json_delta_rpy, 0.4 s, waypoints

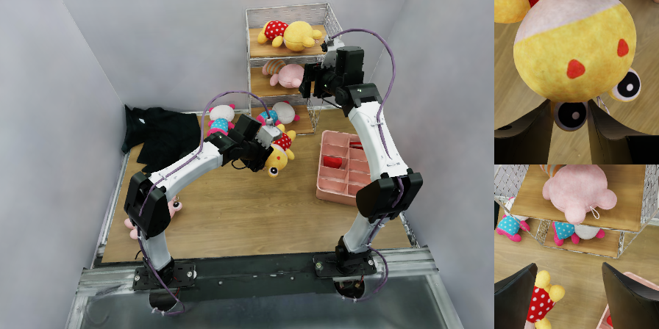R 481 -224 379, 89 24 -39, 23 -97 -10, 71. L 323 -42 187, 37 -56 -74, -83 -55 -1, 31. Camera -192 12 935, 56 -1 -83, -6 -100 -3

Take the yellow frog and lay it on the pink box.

{"right": {"position": {"x": -44.8, "y": 31.1, "z": -70.7}, "rotation": {"roll": 11.2, "pitch": 25.6, "yaw": -10.9}, "grip": 1.00}, "left": {"grip": 0.00}}
